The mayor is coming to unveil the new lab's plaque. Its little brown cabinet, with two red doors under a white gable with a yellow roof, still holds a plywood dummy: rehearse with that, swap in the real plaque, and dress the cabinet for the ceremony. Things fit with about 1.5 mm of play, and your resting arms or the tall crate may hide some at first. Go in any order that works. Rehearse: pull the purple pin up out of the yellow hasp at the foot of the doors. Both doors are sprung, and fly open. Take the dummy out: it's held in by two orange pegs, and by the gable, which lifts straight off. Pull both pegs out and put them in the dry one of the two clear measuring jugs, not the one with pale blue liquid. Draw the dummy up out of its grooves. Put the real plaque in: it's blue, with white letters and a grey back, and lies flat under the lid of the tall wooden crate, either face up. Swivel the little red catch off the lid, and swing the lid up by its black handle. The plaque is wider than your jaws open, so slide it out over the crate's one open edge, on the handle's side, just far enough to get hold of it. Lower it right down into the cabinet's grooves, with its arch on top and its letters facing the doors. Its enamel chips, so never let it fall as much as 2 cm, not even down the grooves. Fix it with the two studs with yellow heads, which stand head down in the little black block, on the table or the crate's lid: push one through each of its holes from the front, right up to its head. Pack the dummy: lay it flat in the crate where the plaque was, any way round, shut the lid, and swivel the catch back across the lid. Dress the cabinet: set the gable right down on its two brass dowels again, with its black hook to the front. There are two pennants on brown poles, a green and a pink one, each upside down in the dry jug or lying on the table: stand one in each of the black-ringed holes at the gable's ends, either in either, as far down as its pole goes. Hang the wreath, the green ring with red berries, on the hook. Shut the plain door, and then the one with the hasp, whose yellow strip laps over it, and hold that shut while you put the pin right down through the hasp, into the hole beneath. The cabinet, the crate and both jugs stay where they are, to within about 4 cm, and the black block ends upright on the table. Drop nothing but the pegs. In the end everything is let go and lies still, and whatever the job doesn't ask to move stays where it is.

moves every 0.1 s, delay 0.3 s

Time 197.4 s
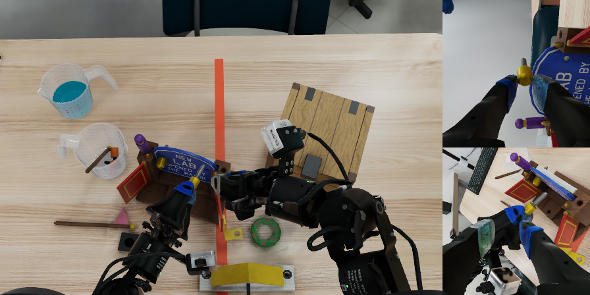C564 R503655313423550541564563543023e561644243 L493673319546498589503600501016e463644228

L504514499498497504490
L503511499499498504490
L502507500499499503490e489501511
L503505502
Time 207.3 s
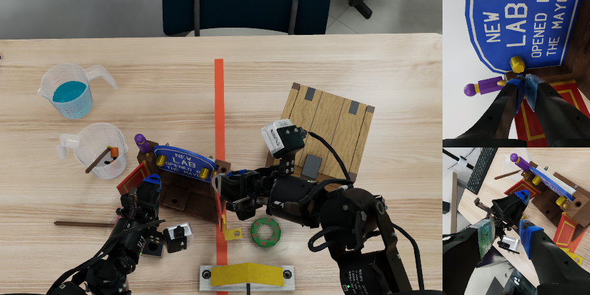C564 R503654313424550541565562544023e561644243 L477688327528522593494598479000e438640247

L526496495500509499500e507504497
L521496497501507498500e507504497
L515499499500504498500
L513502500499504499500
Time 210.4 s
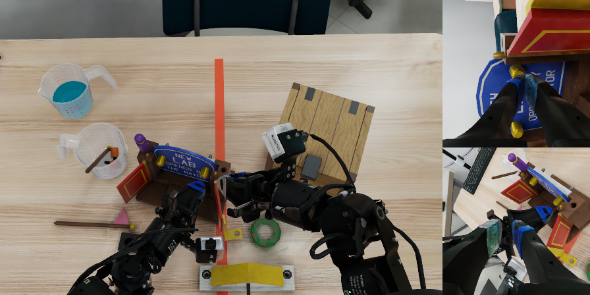C564 R505657312425550544567557549005e562643241 L497688324550522584494597479000e443643248

R503531492504498492500 L491499478494497495500
R502531496504498493500 L491497483493497495500
R502534502506497491500 L489495486491497493500
R501540501505497491500 L489496485491497493500e491490484
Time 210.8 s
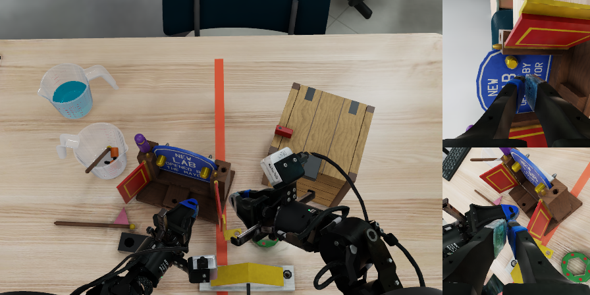C564 R508667309431554548571543556000e564641235 L494688316550524583499596473000e439641243

R500538504505498492500 L489495486490497492500e491489484
R499537506504498493500 L488494488488496490500
R499527505503498496500 L490494492492498494500
R499514501 L491492494491498493536
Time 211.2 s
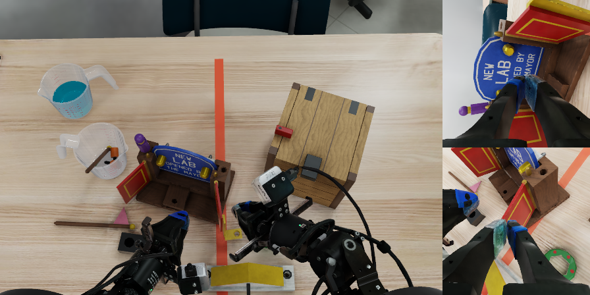C564 R509680310436558551574527562000e564641235 L490686310548529583511592462000e435637238

R498504500 L489491494487497490536
R497500500 L487489498487497489525
R497500500 L487489500486497489507
R497500500 L487489504487497490500
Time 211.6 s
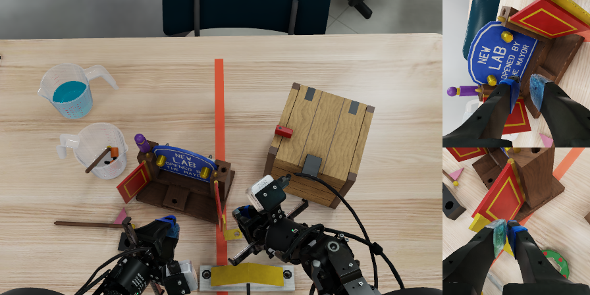C564 R510689311439560552574520564000e563642237 L486684307547535581525582449019e431632235

R497500500 L488488506487497490500
L488489510487496489500
L488489513487497489500
L488490517488497490500
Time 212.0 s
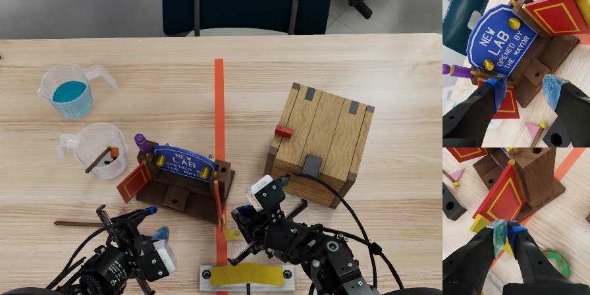C564 R509689311438559552574521564000e562642237 L480681307549544575541564435035e425626236

L488488522489497490500
L488490527488497490500
L485492531488496491500
L485494534489496492500
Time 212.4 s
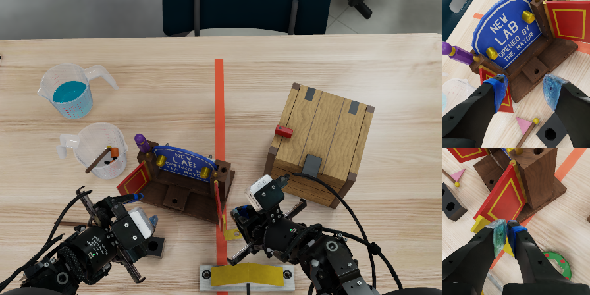C564 R509689311438559552574521564000e562642237 L476677312554550568555541427035e422623239

L488495533491496493500
L491495529493497494500
L494497523495498496500
L494499520496498497500
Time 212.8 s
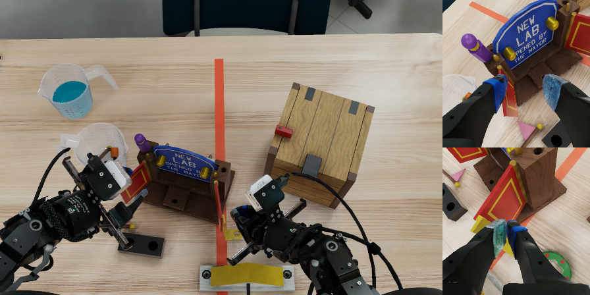C564 R509689311438559552574521564000e562642237 L471676322559554560562517424035e422625245

L497499515497498497500
L497500512497499498500
L499500509497500498500
L498500509e498496511
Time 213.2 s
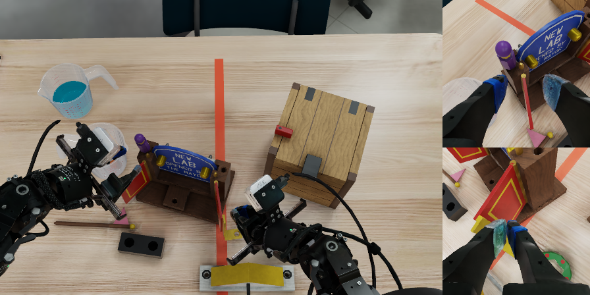C564 R509689311438559552574521564000e562642237 L468675331560555558566508425035e423628251

L499499508498499499500e497494511
L496500509498499499500
L495499509
L497500504
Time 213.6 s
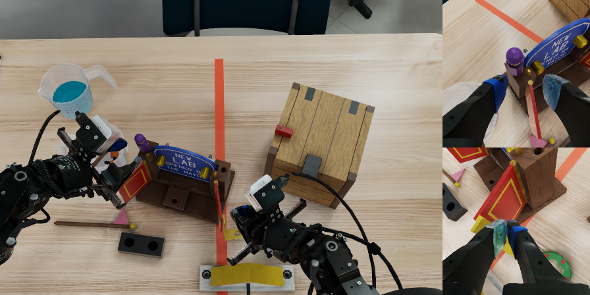C564 R509689311438559552574521564000e562642237 L469675334562555556566502425035e424628255

hold
hold
hold
L506505503499500499500
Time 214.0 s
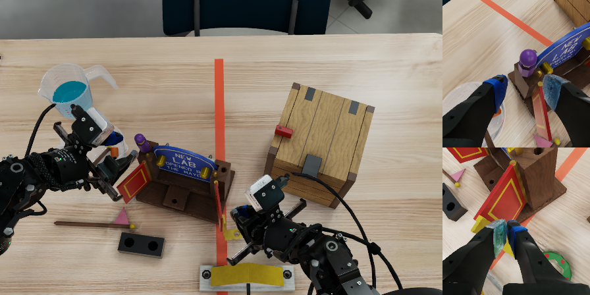C564 R509689311438559552574521564000e562642237 L467675336561556556567501426035e424628257

L512509506
L514511508
L512511509
L506506507e503500510
L501502503e498496506
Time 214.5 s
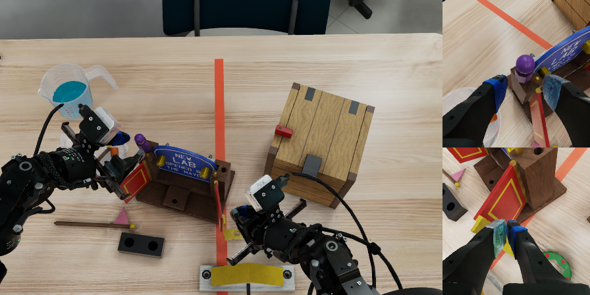C564 R509689311438559552574521564000e562642237 L470677338562555555567500426035e426630259

L497500502500500501465
L496500502500499501465
L498499501500500500479
L499500499500500500482
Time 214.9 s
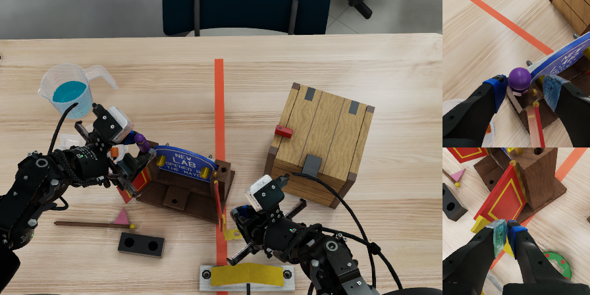C564 R509689311438559552574521564000e562642237 L473680339563555555566499425028e428631262

L499500499500500500482
L498500500500500501482
L498492500
L498484499
